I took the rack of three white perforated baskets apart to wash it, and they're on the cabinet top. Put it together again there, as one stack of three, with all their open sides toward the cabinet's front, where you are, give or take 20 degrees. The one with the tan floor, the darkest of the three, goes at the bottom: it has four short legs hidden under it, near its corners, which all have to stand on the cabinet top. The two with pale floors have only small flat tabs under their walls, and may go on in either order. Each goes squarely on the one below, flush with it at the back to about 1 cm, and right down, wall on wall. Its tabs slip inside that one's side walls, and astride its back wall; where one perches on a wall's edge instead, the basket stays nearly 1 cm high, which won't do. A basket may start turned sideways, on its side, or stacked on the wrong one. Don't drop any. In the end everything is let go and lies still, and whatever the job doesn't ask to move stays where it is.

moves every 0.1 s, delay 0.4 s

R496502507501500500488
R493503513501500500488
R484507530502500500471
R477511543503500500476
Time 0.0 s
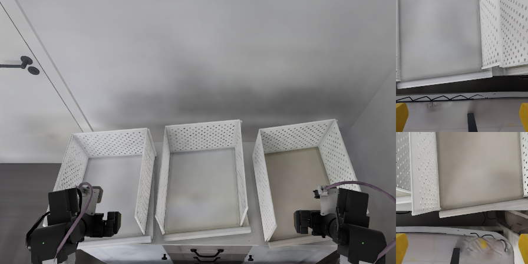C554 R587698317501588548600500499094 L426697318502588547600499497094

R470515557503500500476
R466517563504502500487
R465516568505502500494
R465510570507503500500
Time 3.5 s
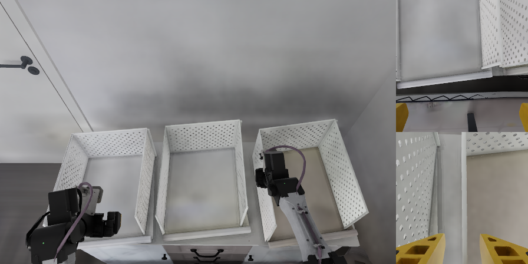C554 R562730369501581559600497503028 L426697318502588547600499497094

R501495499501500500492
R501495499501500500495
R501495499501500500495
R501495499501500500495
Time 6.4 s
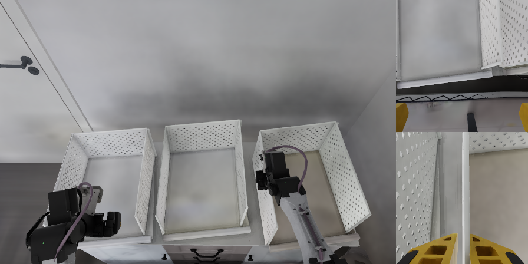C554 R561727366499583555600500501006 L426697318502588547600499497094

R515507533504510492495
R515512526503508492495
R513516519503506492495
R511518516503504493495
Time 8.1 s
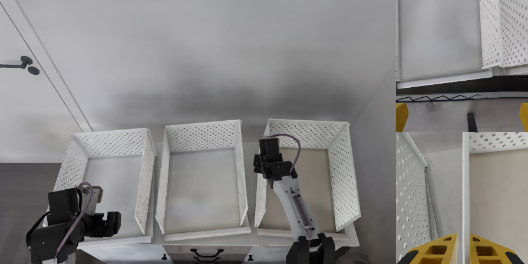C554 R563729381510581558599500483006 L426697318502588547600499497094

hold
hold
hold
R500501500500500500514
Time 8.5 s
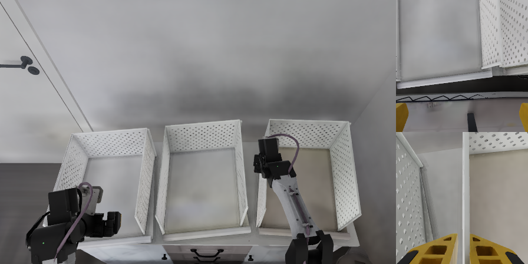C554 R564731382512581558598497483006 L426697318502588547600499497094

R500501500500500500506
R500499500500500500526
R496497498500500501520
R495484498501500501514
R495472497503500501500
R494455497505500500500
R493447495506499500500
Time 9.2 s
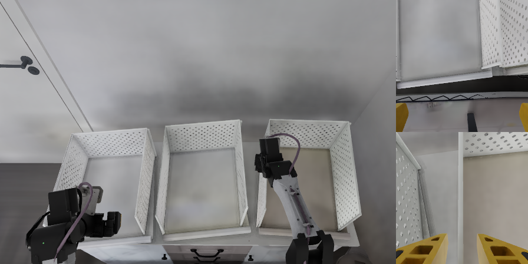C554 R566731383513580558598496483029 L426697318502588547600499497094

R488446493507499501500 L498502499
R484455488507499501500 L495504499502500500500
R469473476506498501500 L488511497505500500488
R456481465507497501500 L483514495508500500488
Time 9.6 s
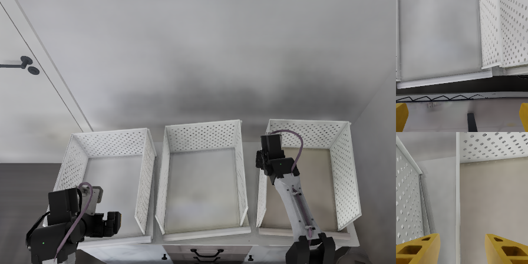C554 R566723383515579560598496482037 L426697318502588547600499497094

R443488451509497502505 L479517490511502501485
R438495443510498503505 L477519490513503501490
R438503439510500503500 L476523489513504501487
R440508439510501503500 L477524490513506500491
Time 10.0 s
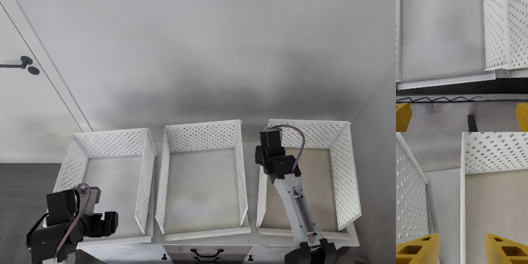C554 R562714381515575565598494483037 L423701318501588548600499500086

R443509440510502503500 L478524491514507500487
R445509440510502503500 L479523493515507501490
R447508441511503503500 L480522493516507501486
R448507441511503504500 L480522493516507501491
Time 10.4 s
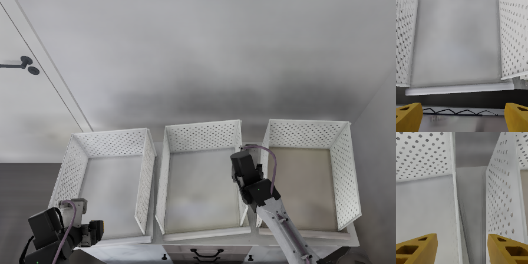C554 R539714367510567574599496490042 L412709315498581559600500504067

R449507442512503504500 L480522494516508501495
R449507444512504505500 L481522495516508501500
R449512446512504504500 L480522496516508501500
R448519448511504502500 L480525496516507499500
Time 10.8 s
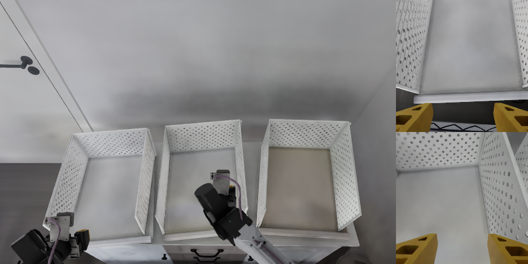C554 R516720350507559580600495495042 L400719313496571570600500506049

R445522453512503503500 L480525496516506499500
R443518458513503505500 L480525495516506499500
R442520466514502505500 L480524495516506499500
R440524472514502506500 L480524495517506499500
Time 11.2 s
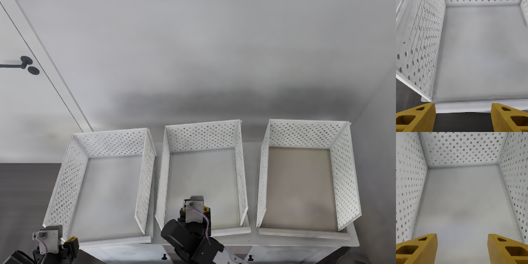C554 R495723332504550587600497498042 L389728310495560580600501505046

R440531478513501504500 L480524494517505499500
R439535481513500504500 L481524494517505499500
R445537486511499503500 L484526498515505498500
R452538490510499500500 L487528502514504498500
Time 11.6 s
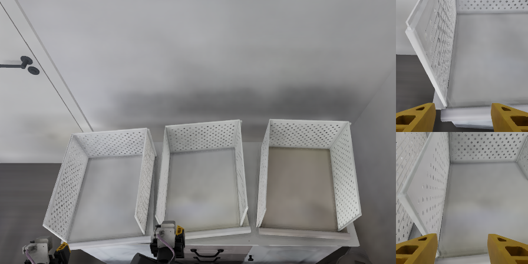C554 R473733320502540592600496499042 L378738308495547588600501505046

R467535496508499498500 L494529507511504496500
R477532500506499497500 L500530509508503492500
R489523501503499496500 L504524509505502491500
R495516502502499496500 L507519509503502492500
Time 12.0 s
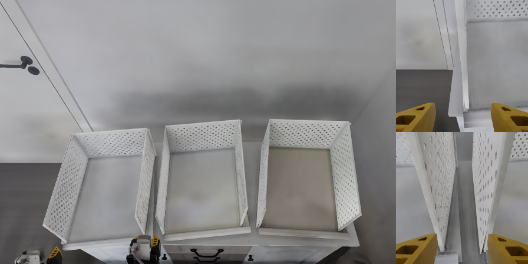C554 R452747317500528596600502500042 L367747307495533594600505503046

R498507499 L509511508502502493500
R499503498 L509506505501502494500
R501503497 L507503503501502495500
R501504497 L506502503501502497500
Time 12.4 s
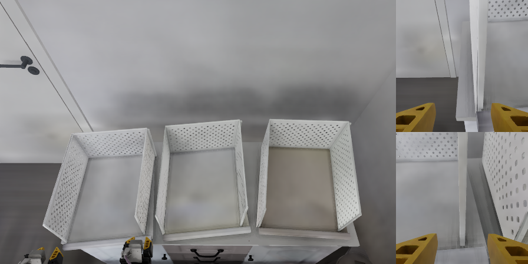C554 R444758319499522597600501501042 L364756309495526596600505503046

R500504496 L506502503501502497500
R500504496 L506502503501502497500
R500504496 L506501502
R500503497 L504501501
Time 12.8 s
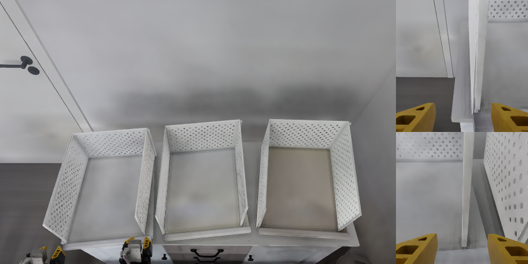C554 R444758319498522598600500502042 L364758310496525597600502503046

R500502498 L503500501
R501502498
R501501499
hold
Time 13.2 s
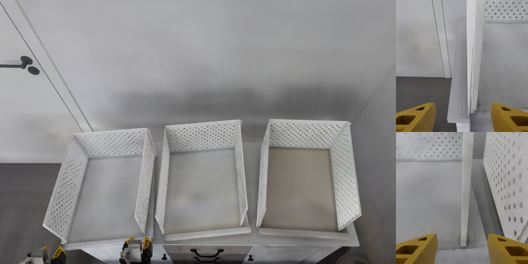C554 R444759319499521598600499501042 L365758311498525597600499502046

hold
hold
hold
hold
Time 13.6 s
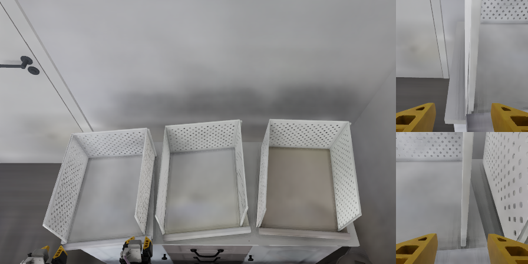C554 R444759319499521598600500501042 L366758311499525597600499502046

hold
hold
hold
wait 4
R499501503 L499501503
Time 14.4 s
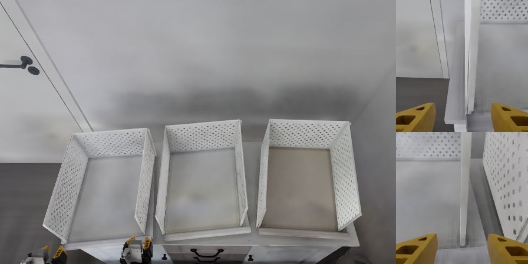C554 R444759319499521598600499501042 L366758311499525597600499502046

R499503506 L499503506
R499507514 L499508514
R498512521 L499513520498499498500
R500519528498499497500 L498517523497498497500
R500523531498499496500 L495517524497496497500
R496519526498498498491 L491516520498495498487
R492513520498497499491 L489514517498495498487
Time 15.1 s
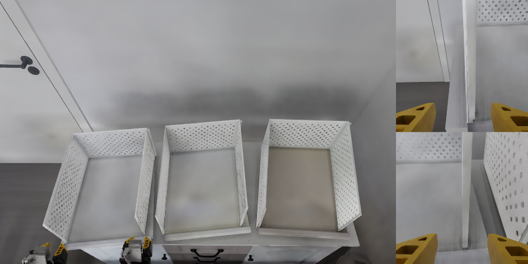C554 R444759320499520598600502501042 L366758314500523597600503499046

R489506514499496501488 L487512513498495498487
R491509512499497500492 L486508511498496500493
R493510510499497499500 L486505508499496501500
R495511509498497499500 L487503506499496502500
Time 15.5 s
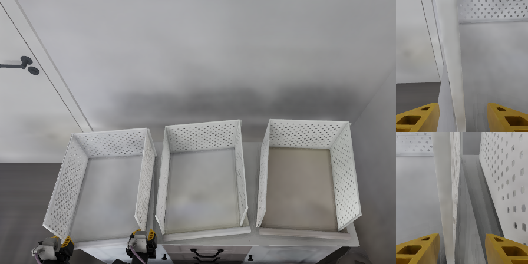C554 R446766329501522598600499499036 L369764322502524597600501498037

R496511508498497498500 L488501505499497502500
R496511507498497498500 L488500504500497502500
R496511507498498499500 L488499503500497502500
R496511507498498499500 L489499503500497501500
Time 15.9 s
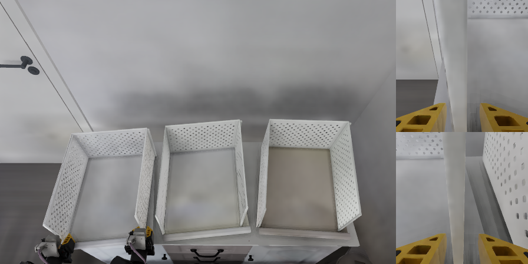C554 R445766331500521598600501500026 L369767324501525597600499499027

R496511507498498499500 L489499503499497502500
R498512505498498498500 L489499503499497502500
R499511503498498498500 L491499502
R499511502 L495501501
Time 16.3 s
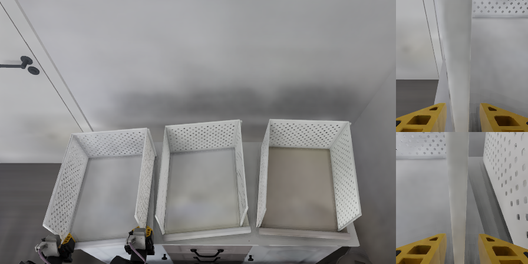C554 R445766331500521598600501500026 L368767325501525597600499499027

R500512503 L498501500
R500511502
R500511501
R501511501
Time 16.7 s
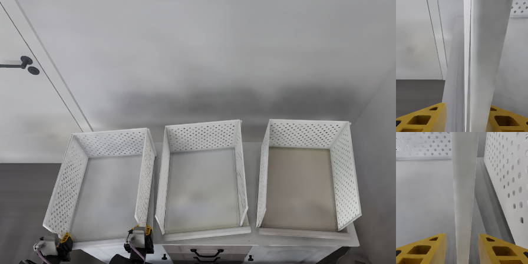C554 R444766332500521598600501500026 L366767325498525597600501501027

R501511501
R501511501
R501511501
R501511501
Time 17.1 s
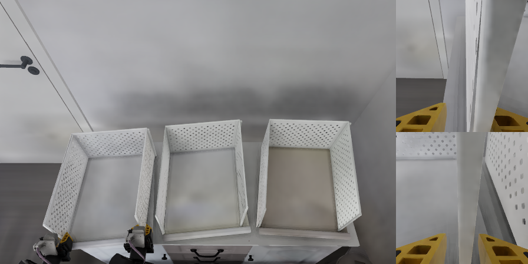C554 R444766333499521598600501501026 L366767325498526597600500502027

R501511500499499499474 L500499500500501500473
R501511500499499499474 L500499500500501500473
R501511499498499498493 L500499500501500501493
R499511495498499500495 L497498500501499501495
R499511495499499500495 L497499500500499501495
R499510495499499501495 L498499500500499501495
R499511495 L498499500
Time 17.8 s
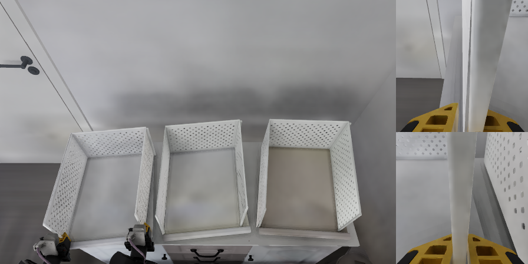C554 R444766334500521598600499500006 L366767325499526597600499501006

R499511495 L498499500
R499511495 L498499500
R499511495 L498499500
R499511495
R499511495
R499511495
R499511495
R499511495
R499511495
R499511495
R499511495
R499511495
R499510495 L499499500
R499509495 L499498500
R499506496 L499497500
R500503496 L499495500
R500499497500499500495 L499493500
R500495498 L499491500
R500490498 L500487500501500501495
R501486498501500500495 L500483500
R501479498 L500477499
R501472498 L500471499502500501495
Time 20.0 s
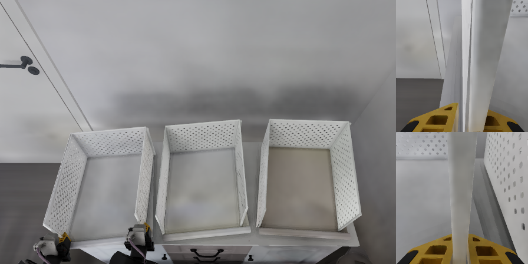C554 R444766334500521598600499500006 L366767325499526597600499501006

R500460497502499499495 L500460497503499500495
R500448497503498498495 L502453495503498499495
R501431495503497497495 L503440492504497498495
R503418495504498496495 L504430489505497497495
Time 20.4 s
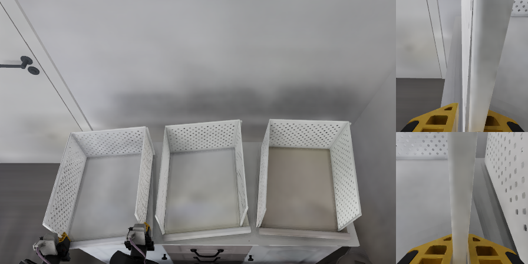C554 R444766335499521598600501500006 L366766325499526596600500501006

R505426493506500495495 L504441492506499496495
R505421492506500495495 L505436490507499496495
R507417491506499494495 L506434488507499495495
R507424492507500495495 L506441492507500496495
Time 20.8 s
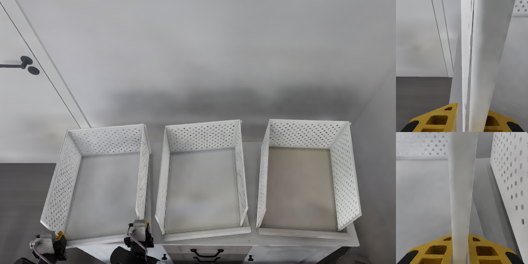C554 R443760337494524597600504505006 L366758324494530595600504505006

R508416492508501495495 L506431494509501497495
R510429492508503495495 L506445498508503496495
R508417491508502496495 L506433495509501497495
R508426492509503496495 L505441498509502497495
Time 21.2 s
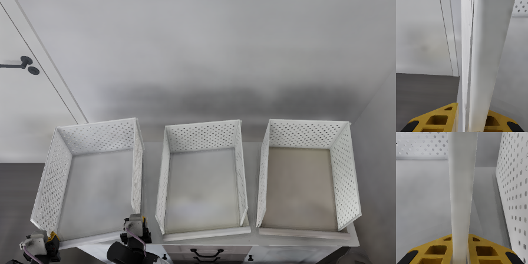C554 R442748337489526596599504510006 L365745320488531594599504511006

R509420492509502496495 L506435496510502497495
R511430492509503496495 L507445499510503497495
R511423491509503496495 L508440497509502497495
R512431492508503496495 L508447499509503497495
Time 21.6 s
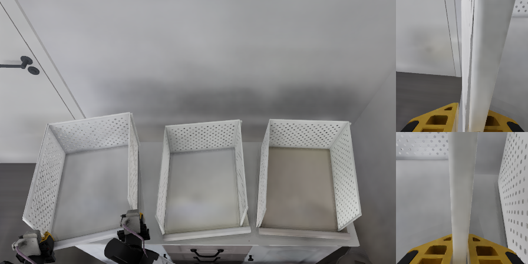C554 R441739337486526595599504513006 L365736317486532594599504514006

R512431492509503496495 L508446499509503498495
R513433492509503496495 L508449499509503498495
R513438491509504496495 L508453499509503497495
R513442491509504496495 L508458500509504497495
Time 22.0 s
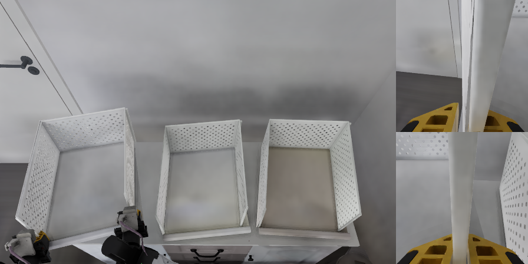C554 R440732337484526595599504515006 L365729316484532593599504516006

R514445492509504496495 L509462501509504497495
R514446492508504495495 L509463501509504497495
R514446491508504495495 L509463501509504497495
R514446491509504496495 L509463501509504497495
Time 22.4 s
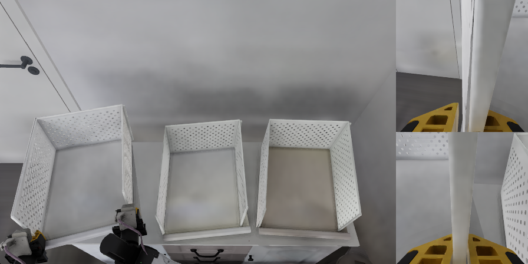C554 R440728337483526595599505516006 L365725315482531593598504517006

R513450492508504497495 L508465502509504498495
R512461493507504496495 L507473502507504498495
R509475495505503497495 L505486501505503498495
R504490498502502498495 L502496500
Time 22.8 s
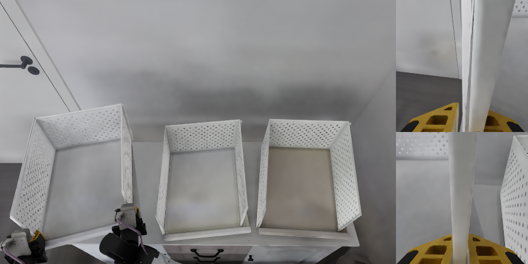C554 R440726337483525595599504517006 L365723315483531594598503517006

L499502500
R500503502 L499504500
R499504502 L499505500
R499504502 L499505500
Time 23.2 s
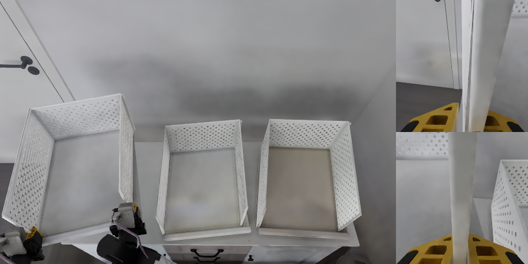C554 R443714334487519597599500513006 L367714316487524596599500514006

R499504502 L499505500
R499504501 L499505500
R499504501 L499505500
R499504501 L499505500
R499504501 L499505500
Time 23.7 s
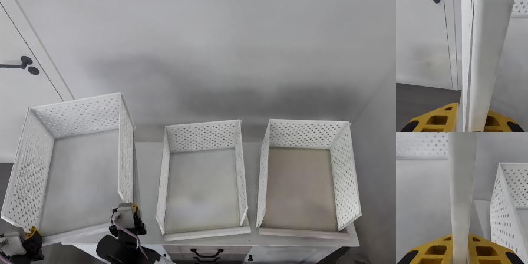C554 R443713334487518597599500513006 L367714316487523596599499514006

R499504501 L499505500
R501500501 L501501499
R503495501 L503496499
R508485501499500499495 L508486499498500500495
R513475501 L513475500
R524462502500500500495 L522459503
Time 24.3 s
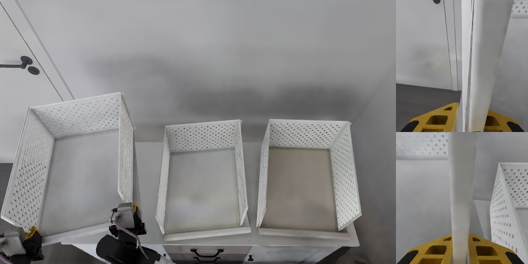C554 R443713334487519597599500513006 L367714316487523596599499513006

R535450502 L531446506502501502495
R545452502501503499495 L539449510502502502495
R549459503501503499495 L543456511502503501495
R542470503 L537467510502502502495
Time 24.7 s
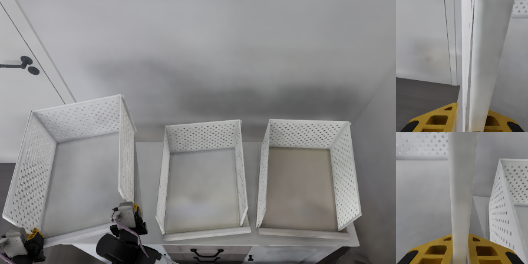C554 R444712334487522597599498514006 L369714314486527595599498515006

R542479504501502500495 L537474510502502503495
R544484504 L539478511502502503495
R545487504501501500495 L541483510
R545490504 L542489509501501501495
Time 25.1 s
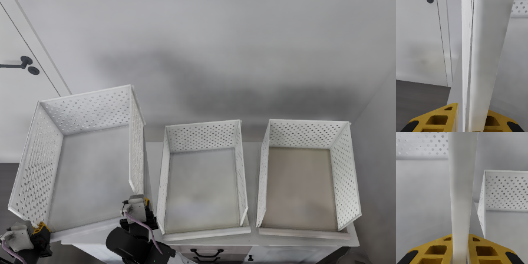C554 R456701335489523597599497512006 L380703316488528595599497513006

R545495505500500498495 L542496508
R544498505 L541500508
R544498505 L541501508500499500495
R544498505500499498495 L541500507500499500495
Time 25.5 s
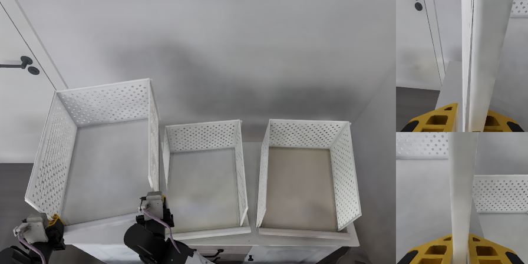C554 R470696336492521597600500508006 L393697320491526596600499509006

R542498505 L540500507
R542498505500499498495 L540500507500499501495
R542498505 L540500506
R541499504501498499495 L538499505500499502495
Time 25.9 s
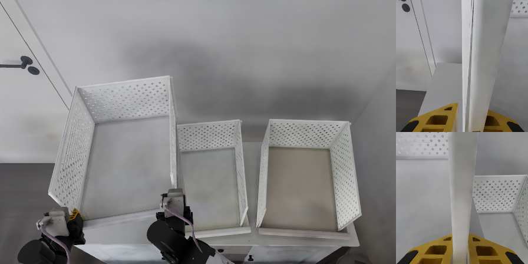C554 R484696337495522597600499506006 L407697324494526596600499507006

R541499504501498500495 L538498504501499503495
R541499503501498500495 L538498504501498503495
R540498503502499500495 L537498505501498503495
R540498504 L537497506501499504495
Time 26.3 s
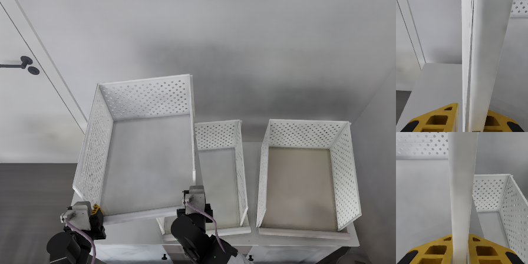C554 R499696339497523597600499503006 L422697328497527596600498504006

R541500504502499501495 L538496508501499505495
R540500504502499502495 L537495508501499505495
R538501503502499502495 L535494507502499506495
R533500503503499503495 L530491506503499507495
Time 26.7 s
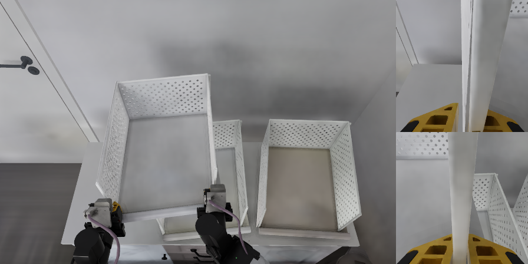C554 R514696340498523597600499502006 L436697330498528596600499502006

R528498502504499503495 L525489505504499507495
R519496501504499503495 L517487503504499507495
R515496501504498503495 L514487502504499507495
R514497501504498504495 L512487501504499507495
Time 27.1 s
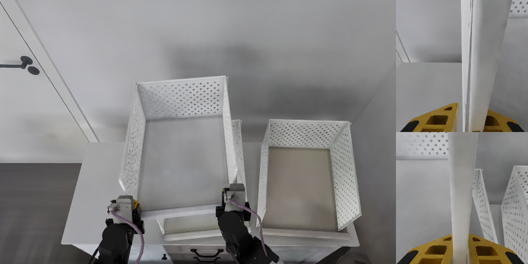C554 R527700341500525597600499500006 L450701332500530595600499500006

R514497500504499504495 L511487502504499507495
R512496500504499503495 L510487501504499507495
R510495500504499503495 L509487501504499507495
R507493499504498503495 L506486500504499507495
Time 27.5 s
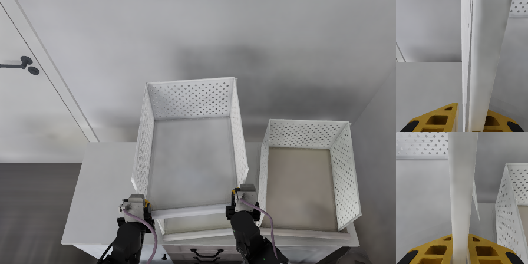C554 R534702342501525597600500499006 L456702334500530595600500500006

R507495499504498503495 L504488500504499507495
R506497499504498503495 L504489500504499507495
R506498499504498503495 L504491500504499507495
R505498499503498502495 L503492499503499506495
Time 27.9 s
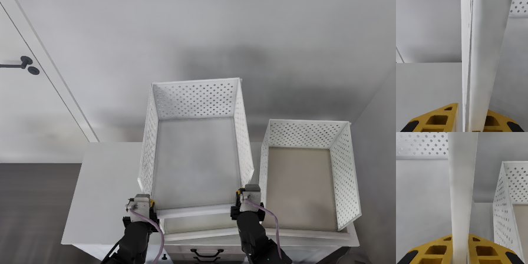C554 R537703343501525597600501499006 L459703335500530596600500499006

R503497499503498502495 L501492498503498506495
R502496498503498502495 L500492498503498506495
R502496498503498502495 L500492498503498506495
R502496498503498502495 L500492498503498506495
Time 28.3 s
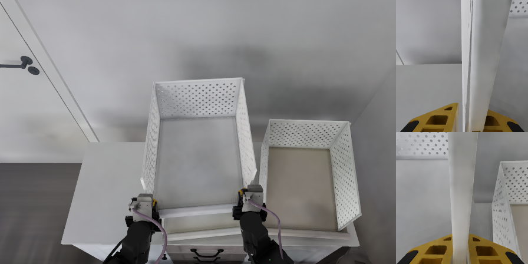C554 R539704343501524597600502498006 L461703335501529596600502499006

R502496498503498502495 L500492498503498506495
R500496498 L499494498502498505495
R499497499 L497495499501498504495
R498498499 L496496499501498504495
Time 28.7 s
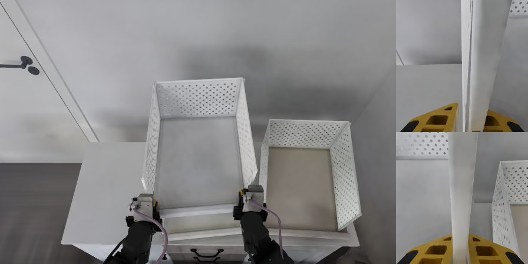C554 R539704343501524597600502499006 L461703335500528596600502499006

R498498499 L496496499501499504495
R498497499 L496497500500499504495
R498497500 L496497500500499504495
R499497500 L496497500500499503495
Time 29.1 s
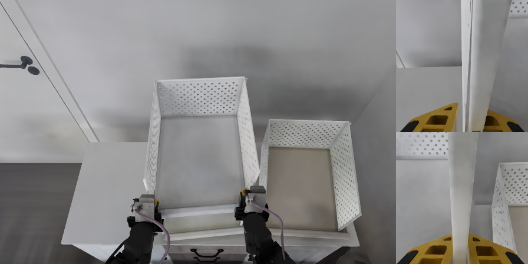C554 R540704343501522598600503499006 L462702335500527596600503499006

R499498500 L496498500500499503495
R499498500 L496499500
L496500499
L496501499
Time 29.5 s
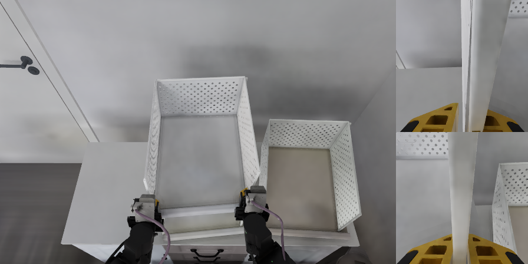C554 R540704343500522598600504499006 L462702335500526597600504499006

L497501499
L498502499
L498502499
L498502500
